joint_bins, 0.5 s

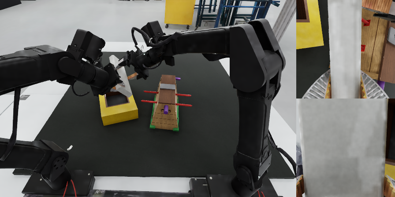R joints 40 110 91 -24 -35 39, 340 115 225, 10 82 -56, 31 -56 -77, 68. L joints -31 58 49 -35 6 -54, 255 115 221, 55 -45 -70, 15 -77 62, 22. Camera -208 -4 563, 76 3 -65, 4 -100 0

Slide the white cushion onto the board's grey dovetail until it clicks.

128 128 128 128 128 128 76 133 116 137 102 133 131 164
